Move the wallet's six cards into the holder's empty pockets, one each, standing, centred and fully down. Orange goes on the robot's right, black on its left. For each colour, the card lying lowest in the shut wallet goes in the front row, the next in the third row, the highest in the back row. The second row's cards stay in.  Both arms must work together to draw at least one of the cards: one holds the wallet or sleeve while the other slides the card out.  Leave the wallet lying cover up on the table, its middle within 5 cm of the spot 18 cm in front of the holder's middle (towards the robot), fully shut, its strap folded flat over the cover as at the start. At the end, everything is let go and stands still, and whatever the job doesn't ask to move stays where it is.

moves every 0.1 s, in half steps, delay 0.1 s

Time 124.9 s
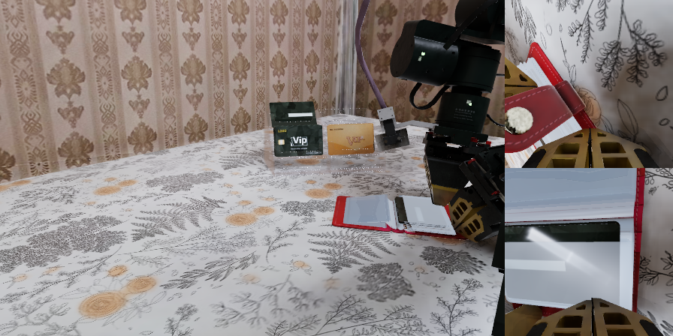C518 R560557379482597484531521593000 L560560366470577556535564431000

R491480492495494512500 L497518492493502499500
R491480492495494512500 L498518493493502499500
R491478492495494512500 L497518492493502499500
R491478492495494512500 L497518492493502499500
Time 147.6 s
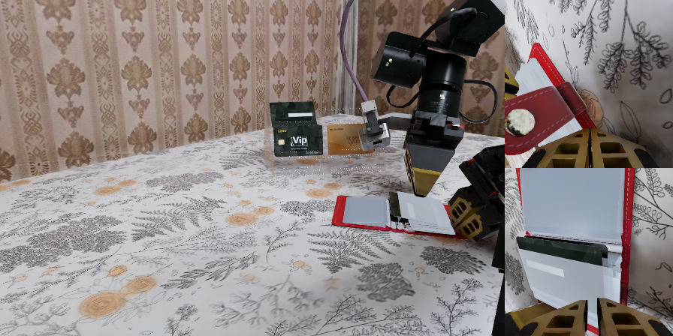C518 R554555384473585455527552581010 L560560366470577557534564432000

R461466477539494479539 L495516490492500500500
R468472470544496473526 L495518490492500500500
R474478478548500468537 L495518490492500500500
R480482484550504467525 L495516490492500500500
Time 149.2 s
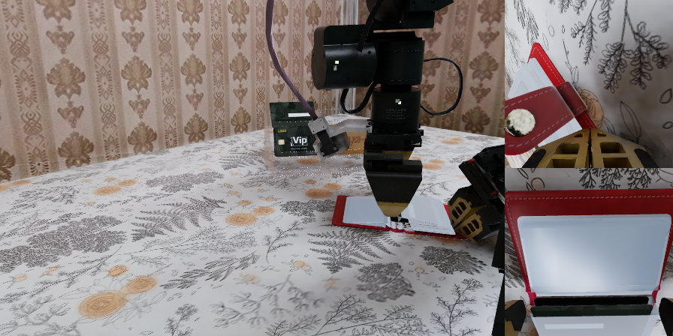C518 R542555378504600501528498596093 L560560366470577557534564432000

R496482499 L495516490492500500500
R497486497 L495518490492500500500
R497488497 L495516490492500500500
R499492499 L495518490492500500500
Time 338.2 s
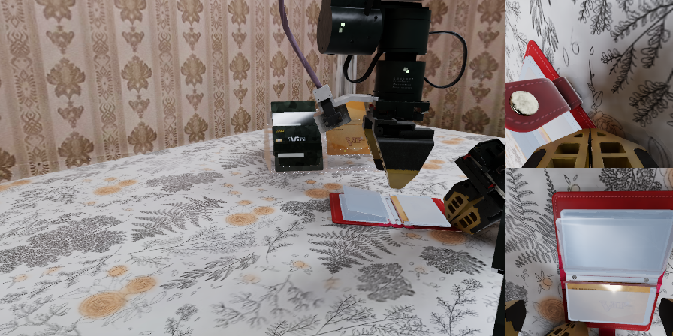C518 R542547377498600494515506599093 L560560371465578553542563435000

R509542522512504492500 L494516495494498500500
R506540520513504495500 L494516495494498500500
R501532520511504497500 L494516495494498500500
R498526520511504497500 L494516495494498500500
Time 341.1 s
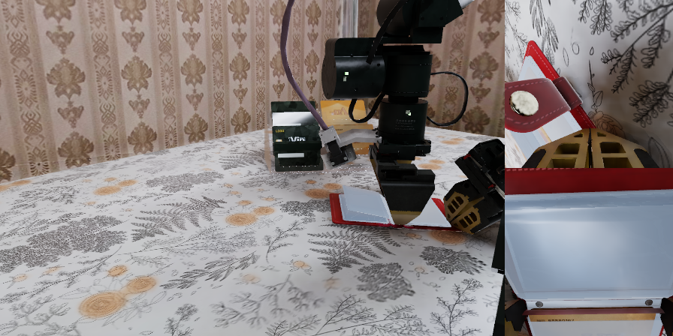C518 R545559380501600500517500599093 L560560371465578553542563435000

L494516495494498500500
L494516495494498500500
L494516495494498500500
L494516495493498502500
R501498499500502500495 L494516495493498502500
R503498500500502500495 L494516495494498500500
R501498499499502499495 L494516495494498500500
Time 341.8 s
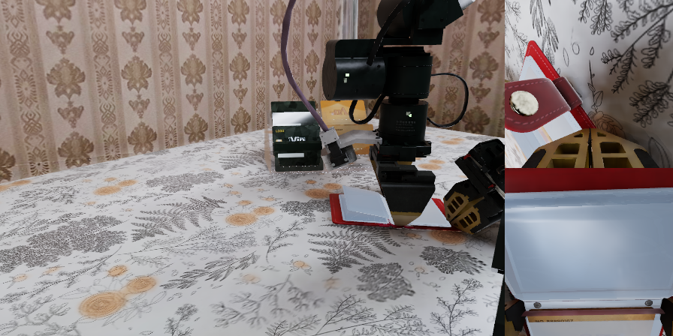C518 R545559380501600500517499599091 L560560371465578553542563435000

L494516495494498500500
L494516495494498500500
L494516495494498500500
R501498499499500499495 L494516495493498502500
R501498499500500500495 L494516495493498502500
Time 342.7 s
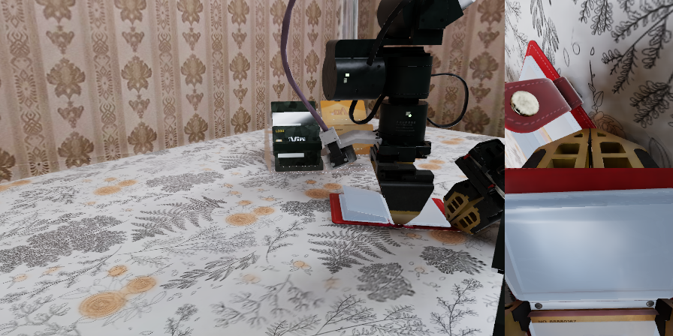C518 R545559380501600500517500598084 L560560371465578553542563435000

R501498501500500500508 L494516495494498500500
L494516495493498502500
L494516495493498502500
L494516495494498500500
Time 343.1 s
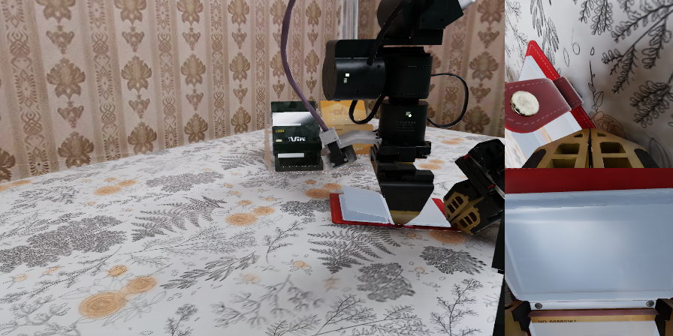C518 R545559380501600500517500598084 L560560371465578553542563435000

L494516495494498500500
L494516495493498502500
L494516495494498500500
L494516495493498502500
R497496500 L494516495494498500500
R493494502 L494516495493498502500
R487492502 L494516495493498502500
R483490503 L494516495494498500500
R479488502 L494516495494498500500
R475490504 L494516495494498500500
R479496502 L494516495493498502500
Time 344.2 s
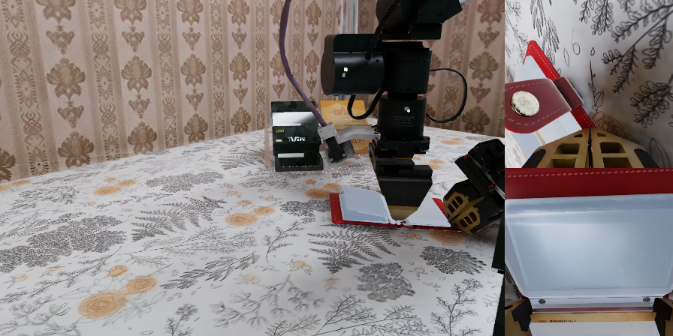C518 R544557380501600500518500598084 L560560371465578553542563435000

R486504501 L494516495493498502500
R489506500 L494516495493498502500
R489506500 L494516495494498500500
R489506500 L494516495493498502500
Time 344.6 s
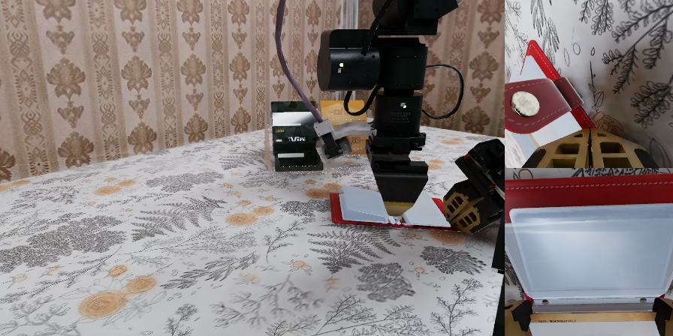C518 R543557381501600500518500598084 L560560371465577553542563435000

R489506500 L494516495493498502500
R489506500 L494516495493498502500
R489506500 L494516495494498500500
R490506502 L494516495494498500500
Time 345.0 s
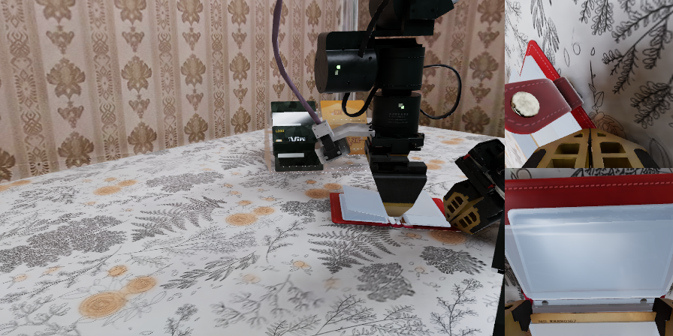C518 R543557381503600500518499598084 L560560371465577553542563435000

R489504500 L494516495493498502500
R489504500 L494516495493498502500
R492504500 L495516493493498502500
R492504500 L495516493493498502500
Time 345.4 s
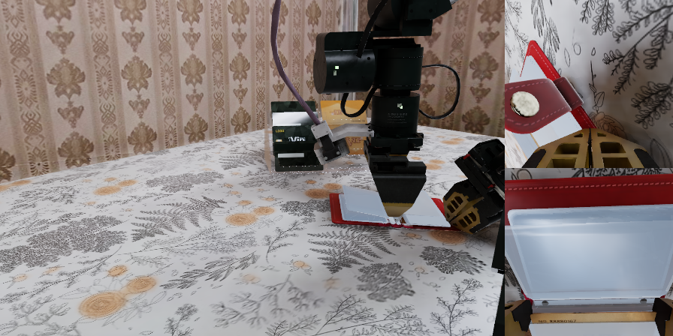C518 R543557381503600500518499598084 L560560371465577553542563435000

R493504499 L495516493493498499500
R496504502 L495516493492498500500
R496504499 L495516493492498500500
R496504499 L495516493492498500500
R496504499 L495516493492498500500
R496504499 L495516493492498500500
R496504499 L495516493492498500500
R496504499 L495516493492498500500
R496504499 L495516493492498500500
R492502500 L495516493492498500500
R486502501 L495516493492498500500
R482500502 L495516493492498500500
R476500502 L495516493492498500500
R476502502 L495516493492498500500
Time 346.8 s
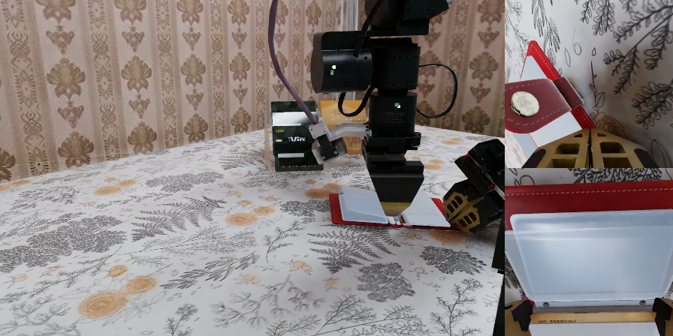C518 R542557381503600500517500599084 L560560371465577553542564435000

R482502505 L495516493492498500500
R485500505 L495516493492498500500
R489498503 L495516493492498500500
R492494503 L495516493492498500500
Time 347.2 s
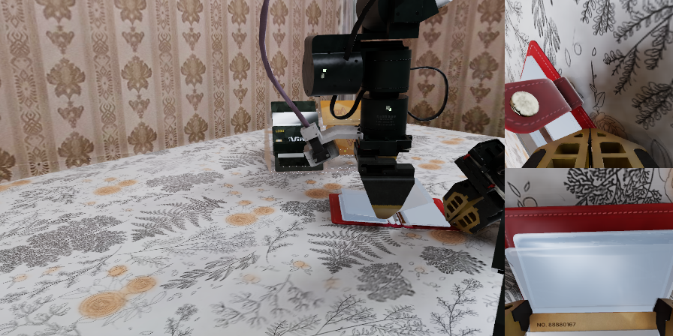C518 R540558381503600501516499599085 L560560371465577553542564435000

R493494502 L495516493492498500500
R494492503 L495516493492498500500
R500490503 L495516493492498500500
R504490501 L495516493492498500500
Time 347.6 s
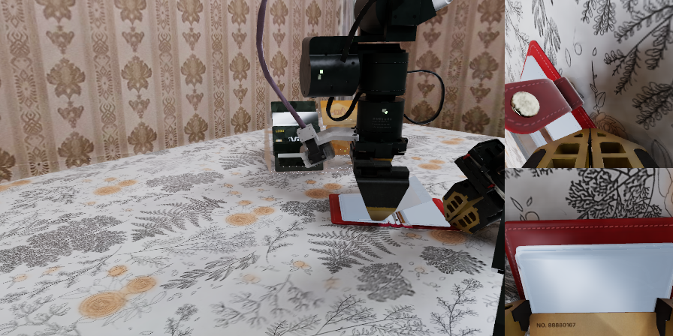C518 R538558381501600501516499599085 L560560371465577553542564436000

R504490501 L495516493492498500500
R503490500 L497516492493498499500
R504490498 L497516492493498499500
R504490498 L497516492493498499500
R504490498 L497516492493498499500
R504490498 L497516492493498499500
R503492500 L497516492493498499500
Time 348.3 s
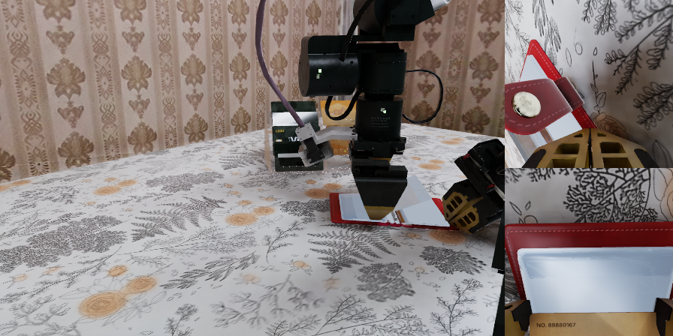C518 R538558381501600501517499599085 L560560371464577553542564436000

R503492500 L497516492493498499500
R503494500 L497516492493498499500
R503494497 L497516492493498499500
R501494499 L497516492492498500500
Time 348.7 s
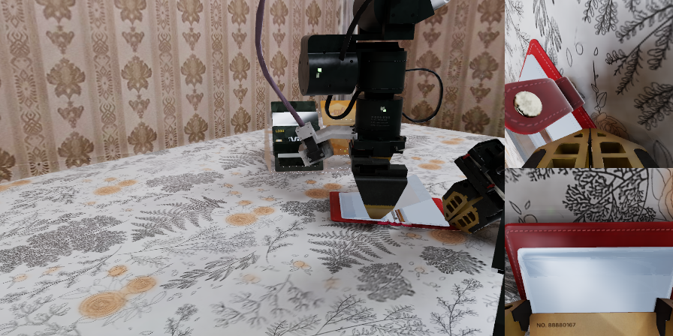C518 R538558382501600501517499599085 L560560371464577553542564436000

R501494499 L497516492493498499500
R501494499 L497516492493498499500
R501496499 L497516492491498497500
R500496497 L497516492491498497500
R500496497 L497516492493498499500
R500496500 L497516492492498500500
R499496499 L497516492490498499500
R499496499500500500514 L497516492491498497500
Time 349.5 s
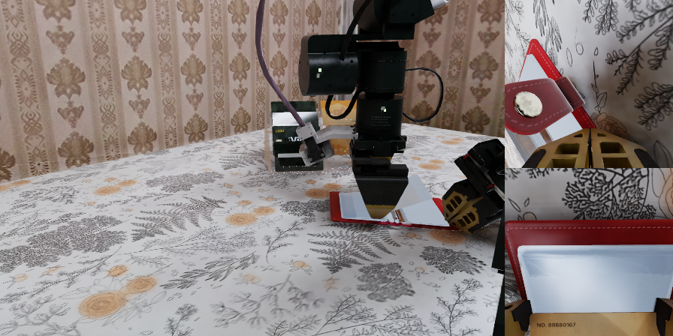C518 R538558382502600500517499599085 L560560371464577553542564436000

R499496499 L497516492493498499500
R500496500500500500496 L497516492493498499500
R504502501501500499493 L497516492491500497500
R506502503 L497516492491500497500
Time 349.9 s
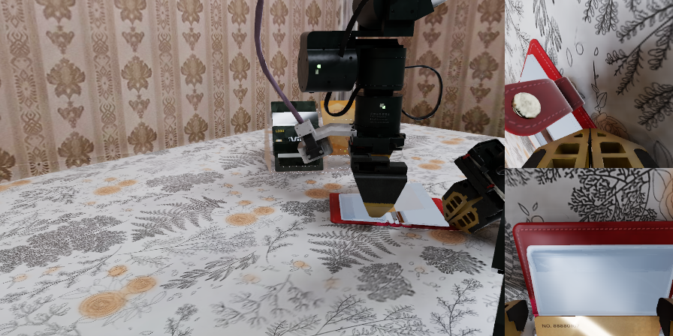C518 R537557381501600499517500598088 L560560371464577553542564436000

R504502501 L498516490491500497500
R504502501 L498516490490500499500
R504502501 L497516492490500499500
R503502503501500499508 L497516492491500497500
R503502503501500499508 L497516492491500497500
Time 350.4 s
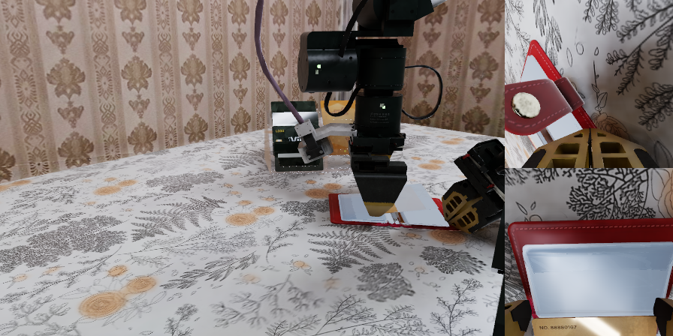C518 R538557381501600500517500598087 L560560371464577553542564436000

R503502503501500499505 L497516492491500497500
L498516490491500497500
L497516492493500499500
L498516490491500497500
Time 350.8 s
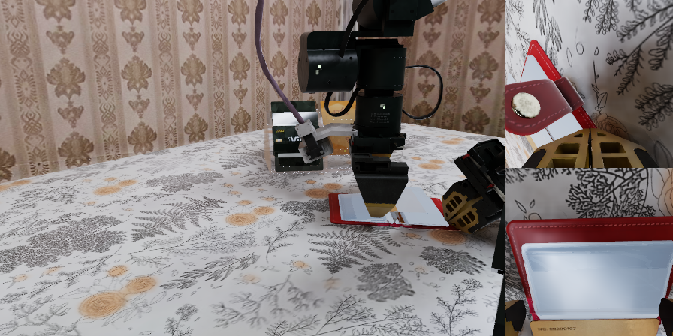C518 R538557381502600500517500598093 L560560371464577553542564436000

L497516492491500497500
L497516492491500497500
L498516490491500497500
L498516490491500497500
L497516492493500499500
L497516492493500499500
L497516492491500497500
L498516490491500497500
L497516492491500497500
L498516490491500497500
L497516492493500499500
L498516490491500497500
L498516490491500497500
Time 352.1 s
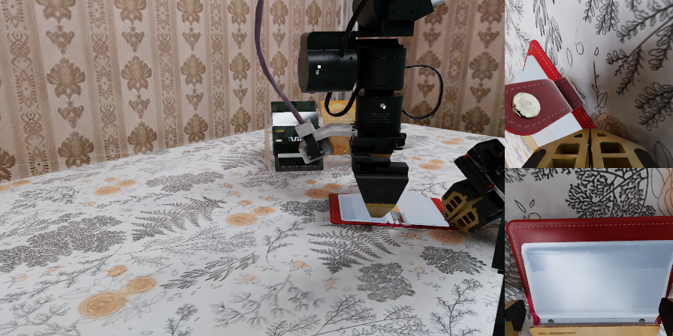C518 R538557381502600500517500598093 L560560371464577553542564436000

L498516490491500497500
L497516492491500497500
R506500500 L497516492491500497500
R508498500 L498516490491500497500
R514496499 L498516490491500497500
R511488500 L497516492493500499500
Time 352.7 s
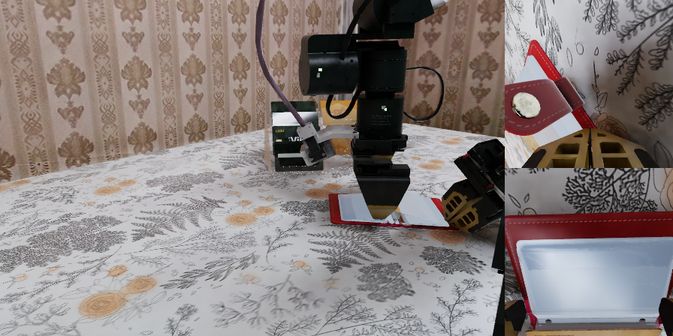C518 R539558381503600500517500598093 L560560371464577553542564436000

R504484498 L498516490491500497500
R496482499500500506500 L497516492491500497500
R494486500500500506500 L497516492491500497500
R494488500 L498516490491500497500
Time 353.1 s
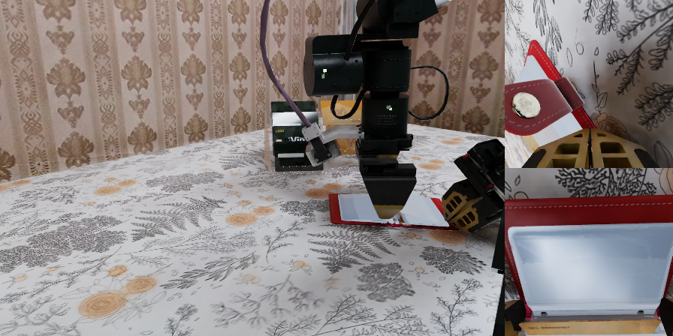C518 R541558382504600500517499598093 L560560371464577553542564436000

R494488500 L498516490493500499500
R494488500 L497516492493500499500
R494490500 L497516492491500497500
R496492502 L498516490491500497500
R497498500 L498516490491500497500
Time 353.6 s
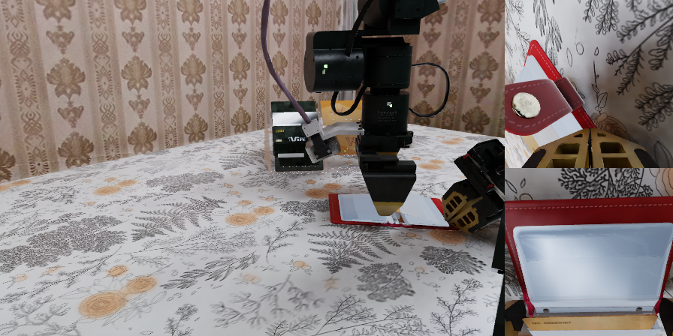C518 R540556382503600500517500598093 L560560371464577553542564436000

L498516490491500497500
L498516490491500497500
R497502500 L497516492493500499500
R497502500 L497516492493500499500
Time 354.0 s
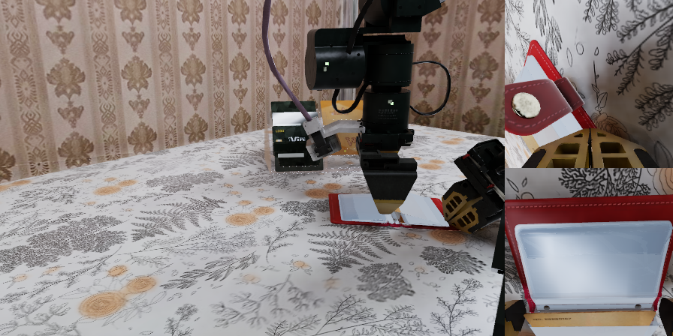C518 R540556382503600500518500598093 L560560371464577553542564436000

R497502500 L498516490491500497500
L497516492491500497500
L498516490491500497500
L498516490493500499500
L498516490491500497500
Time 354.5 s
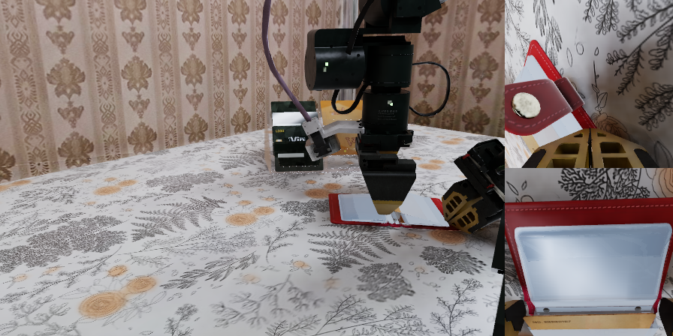C518 R540556382502600500518500598093 L560560371464577553542564436000

L497516492491500497500
R499500499 L497516492491500497500
R498500496 L498516490490500499500
R498500496500500500495 L498516490491500497500
R500500497500500500495 L498516490491500497500
R500500497500500500495 L497516492493500499500
L498516490490500499500
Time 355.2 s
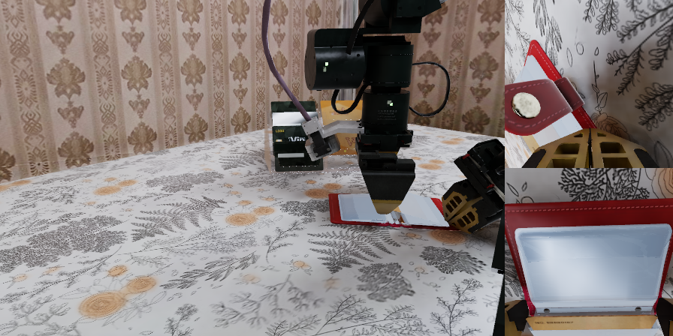C518 R540556382502600500518500598089 L560560371464577553542564436000

L498516490491500497500
L497516492493500499500
R500500497500500500495 L498516490491500497500
R499500499500500500495 L498516490491500497500
R499500499500500500495 L498516490491500497500
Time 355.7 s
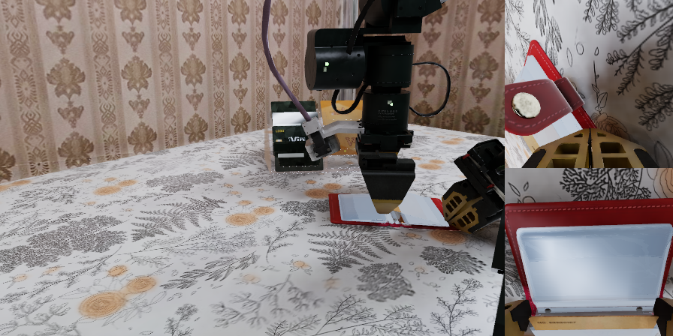C518 R540556381502600500518500598086 L560560371464577553542564436000

R499500499500500500495 L498516490491500497500
R500500500500500500495 L498516490491500497500
R500500500500500500495 L498516490490500499500
R499500499500500500508 L498516490491500497500
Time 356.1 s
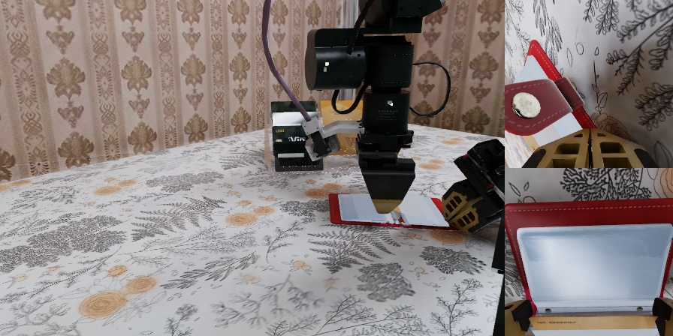C518 R540556381502600500518500598084 L560560371464577553542564436000

L498516490491500497500
L497516492493500499500
L498516490491500497500
L498516490490500499500
L498516490493500499500
L497516492493500499500
L498516490491500497500
R493498502 L498516490491500497500
R487494502 L498516490490500499500
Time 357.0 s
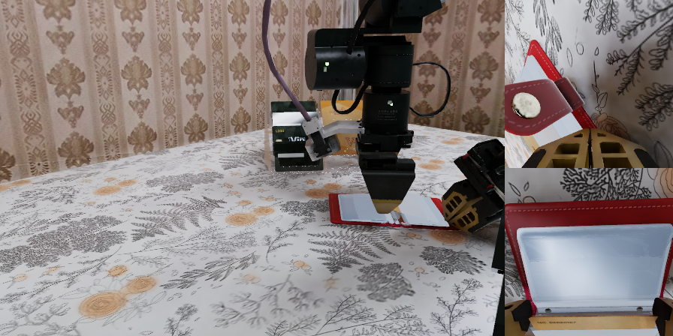C518 R540556381502600500518499598084 L560560371464577553542564436000

R475492504 L498516490493500499500
R468494505 L498516490490500499500
R465502508 L498518490490500499500
R471510511498500493500 L500518489490500499500
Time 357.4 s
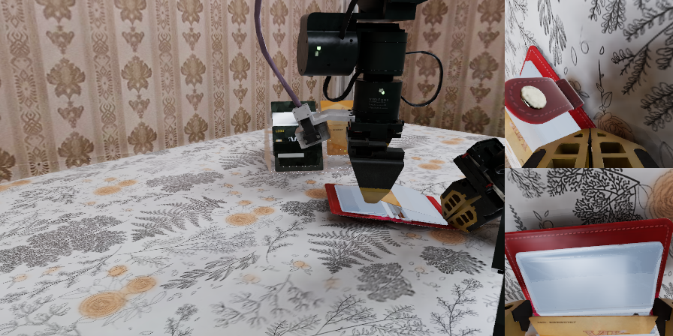C518 R536553381498600500518500598084 L559559372463576554542565437000

R479514514500498489500 L500518489490500496500
R485516513500498489500 L502518489490500496500
R488516516501498490500 L502518489490500496500
R494516519500498492500 L505518488490502496500
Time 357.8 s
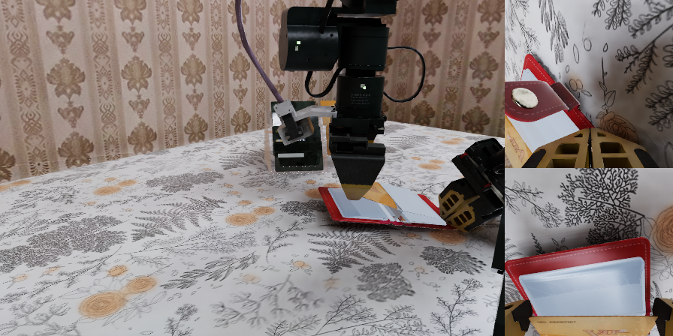C518 R530551380499600500518501598084 L559559372462576554542565437000

R491516519501498493500 L505518488490502496500
R487516520 L505518488490502496500
R482514522 L505518488490502496500
R481514523 L505518488490502496500
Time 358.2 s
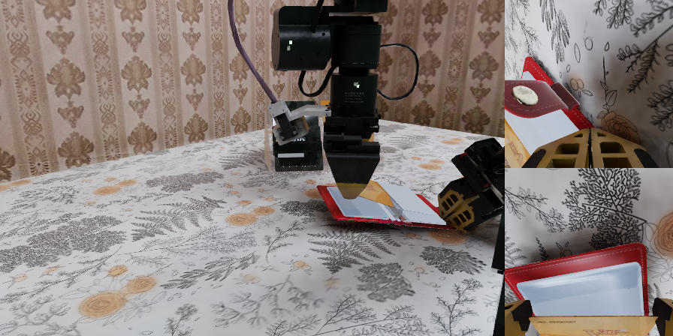C518 R528551380501600499518501598084 L559559372462575554542566437000

R484516526 L507518487490502496500
R488518527 L507518487490502496500
R493520529 L507518487488502495500
R493520529 L507518487488502495500
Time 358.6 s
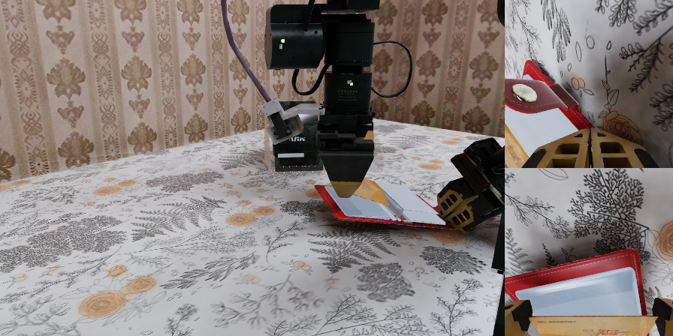C518 R527550379501600499518501598084 L558559372462575554542566438000

R493520529 L508518486488502495500
R493520529 L507518487488502495500
R492518526 L507518487488502495500
R494514521 L508518486488502495500
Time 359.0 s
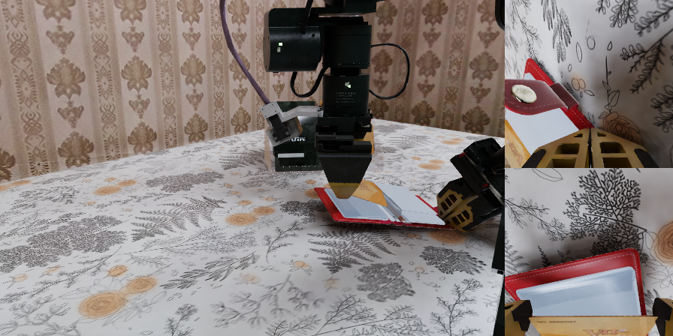C518 R527551380502600498519502598084 L558559372462575554542566438000

R495506514 L508516486490504496500
R493500507 L509516484490504496500
R495498506 L509516484490504496500
R495498506 L508516483489504498500
